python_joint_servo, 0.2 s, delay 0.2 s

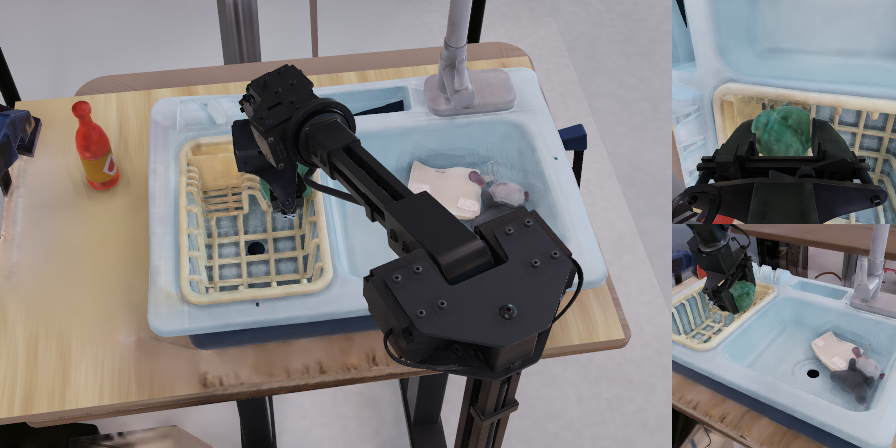R joints 18 2 16 -9 56 -67, 336 82 77, 29 -3 -96, -96 3 -29, 45. Camera -196 120 722, 59 -9 -80, -16 -99 0
arm.servo_j([0.309, 0.034, 0.281, -0.156, 0.982, -1.166])
arm.gripper.move(0.045)

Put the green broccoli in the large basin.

arm.servo_j([0.156, -0.125, 0.332, -0.125, 1.080, -1.212])
arm.gripper.move(0.000)
